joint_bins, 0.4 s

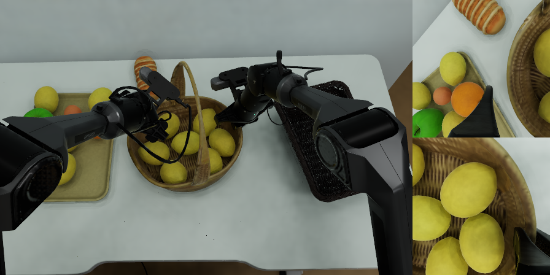R joints 20 138 -98 9 45 -9, 453 -98 69, 10 13 -99, 38 -92 -9, 8. L joints -33 122 -75 47 33 -33, 438 131 127, 50 11 -86, -51 -77 -39, 70. Camera -1 6 849, 47 -3 -88, -2 -100 2

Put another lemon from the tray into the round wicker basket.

128 128 128 128 128 128 0 179 90 155 48 147 211 179
